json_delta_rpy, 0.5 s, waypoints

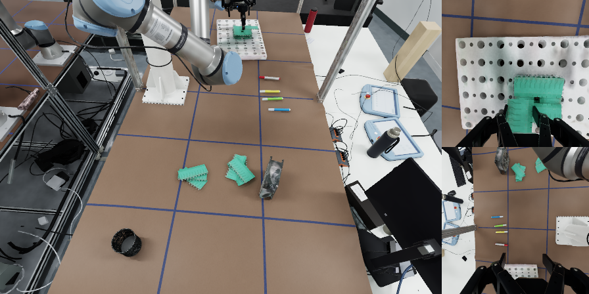R 432 -34 500, 12 5 -99, -99 1 -12, 87. L 479 613 123, 11 -6 -99, -8 99 -7, 60. Camera 419 -1140 1004, -3 57 -82, 100 7 1

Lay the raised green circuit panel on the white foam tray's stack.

{"right": {"position": {"x": -0.2, "y": 0.0, "z": 0.0}, "rotation": {"roll": 0.0, "pitch": 0.1, "yaw": 0.0}, "grip": 1.00}, "left": {"position": {"x": -7.4, "y": 12.8, "z": -2.3}, "rotation": {"roll": -0.4, "pitch": 0.1, "yaw": 1.6}, "grip": 0.30}}
